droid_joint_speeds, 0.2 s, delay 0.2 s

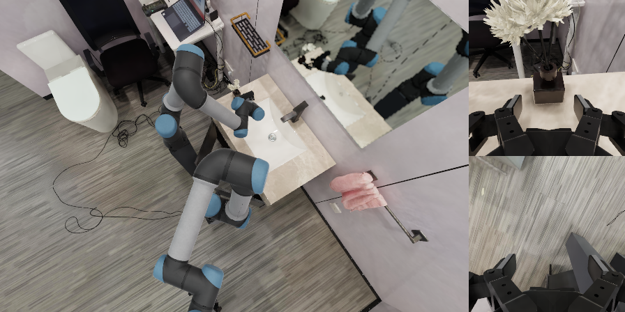R joints -320 -108 117 -99 -90 16, -187 -580 805, 0 -1 -100, -40 92 -1, 85. L joints -214 -65 118 -107 -44 -135, 505 284 581, 7 83 -56, 100 -9 0, 62. Camera 62 -388 1848, 15 25 -96, 86 -51 0

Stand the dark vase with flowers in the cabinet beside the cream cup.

[0.00, 0.00, 0.00, 0.00, 0.00, 0.00, 0.00, 0.10, 0.06, 0.06, -0.22, 0.05, 0.09, 0.27]
